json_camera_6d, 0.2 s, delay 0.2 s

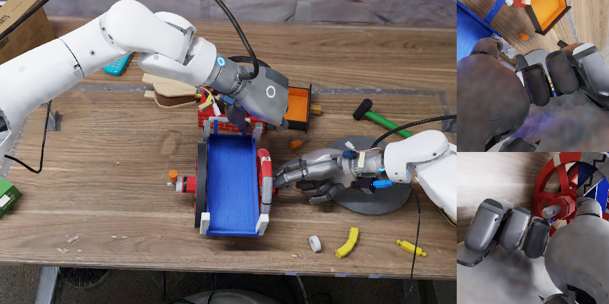R 95 67 889, -88 47 -9, 4 -10 -99, 42, tips -56 -133 240, -53 -186 239, -21 -141 139, -5 -146 136, 10 -155 126. L 61 -51 878, -2 20 98, 100 -8 3, 28, tips -46 144 227, -46 181 226, -19 147 133, 3 148 132, 18 156 121. Camera 848, 1 -56 -83
{"right": {"position": [0.095, 0.067, 0.889], "rotation": [0.477, 0.876, -0.067, 0.044, -0.100, -0.994], "gripper": 0.042, "thumb": [-0.056, -0.133, 0.240], "index": [-0.053, -0.186, 0.239], "middle": [-0.021, -0.141, 0.139], "ring": [-0.005, -0.146, 0.136], "little": [0.010, -0.155, 0.126]}, "left": {"position": [0.061, -0.051, 0.878], "rotation": [-0.088, -0.977, 0.195, 0.996, -0.083, 0.035], "gripper": 0.028, "thumb": [-0.046, 0.144, 0.227], "index": [-0.046, 0.181, 0.226], "middle": [-0.019, 0.147, 0.133], "ring": [0.003, 0.148, 0.132], "little": [0.018, 0.156, 0.121]}}

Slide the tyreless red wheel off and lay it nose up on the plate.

{"right": {"position": [0.089, 0.072, 0.889], "rotation": [0.478, 0.876, -0.066, 0.044, -0.099, -0.994], "gripper": 0.045, "thumb": [-0.056, -0.133, 0.240], "index": [-0.053, -0.185, 0.239], "middle": [-0.021, -0.141, 0.139], "ring": [-0.005, -0.146, 0.136], "little": [0.010, -0.155, 0.126]}, "left": {"position": [0.062, -0.047, 0.884], "rotation": [-0.088, -0.976, 0.200, 0.996, -0.082, 0.035], "gripper": 0.030, "thumb": [-0.046, 0.144, 0.227], "index": [-0.046, 0.181, 0.226], "middle": [-0.019, 0.147, 0.133], "ring": [0.003, 0.148, 0.132], "little": [0.018, 0.156, 0.121]}}
